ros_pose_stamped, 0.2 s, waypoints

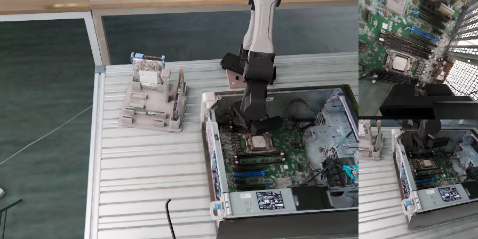R 296 87 96, 16 0 -99, 81 -58 13, 0. Camera 1035 308 1119, -51 -30 -80, -50 86 0
pose: {position: {x: 0.2960, y: 0.0865, z: 0.0961}, orientation: {x: 0.885, y: 0.459, z: 0.071, w: 0.035}}
gripper: {position: 0.0000}

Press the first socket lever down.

pose: {position: {x: 0.2956, y: 0.0879, z: 0.0960}, orientation: {x: 0.885, y: 0.459, z: 0.070, w: 0.034}}
